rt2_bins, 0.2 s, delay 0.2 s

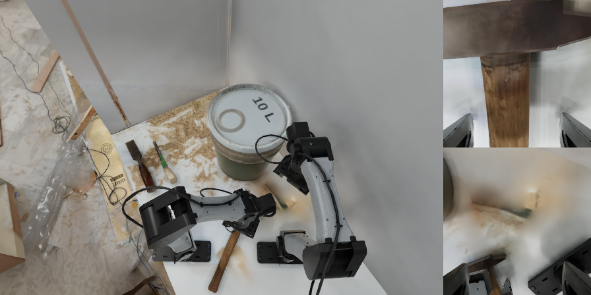R 187 -180 198, 9 -8 -99, -65 -76 0, 70. L 84 -22 19, 2 -1 -100, -40 -92 1, 66. Camera -156 42 982, 51 1 -86, 2 -100 0

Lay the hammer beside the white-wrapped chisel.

0 128 128 128 128 128 128 74 128 128 128 128 128 129 196
